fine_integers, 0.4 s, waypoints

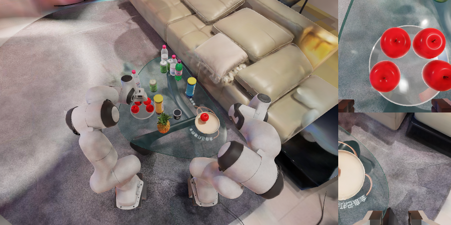R 301 -504 263, 0 0 -100, -51 -86 0, 26. L 558 226 154, 1 -1 -100, 2 -100 1, 78. Camera -192 -14 1268, 51 -1 -86, -3 -100 0
30131,-50362,26314,-30277,8289,-49,2647,55760,22602,15380,31327,257,232,7775

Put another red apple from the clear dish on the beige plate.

30131,-50366,26321,-30166,8360,-54,2608,56163,23737,13425,31284,129,224,7796
